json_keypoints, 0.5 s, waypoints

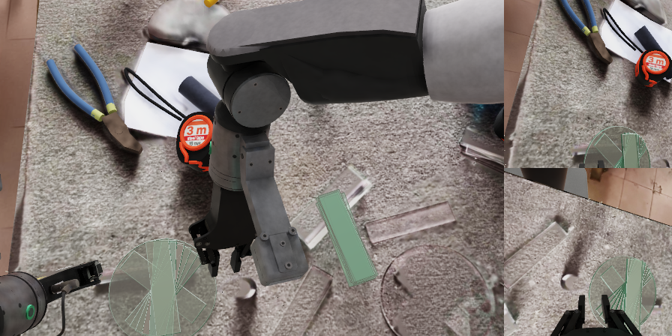R 320 56 77, -38 25 -89, 7 97 24, 20. L 361 218 81, 34 -31 -89, -11 -95 29, 16. Camera 123 86 816, 38 -13 -92, -31 -95 0
{"right": {"points": [365.1, 25.3, 183.8, 318.1, 36.2, 72.2, 320.9, 75.0, 82.0]}, "left": {"points": [320.7, 254.9, 187.5, 359.4, 200.9, 86.0, 363.5, 234.9, 75.8]}}

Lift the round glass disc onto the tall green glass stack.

{"right": {"points": [362.9, 35.7, 170.3, 314.7, 46.6, 59.3, 317.5, 84.3, 68.6]}, "left": {"points": [302.4, 253.2, 171.2, 341.6, 201.7, 68.7, 343.9, 234.8, 58.8]}}
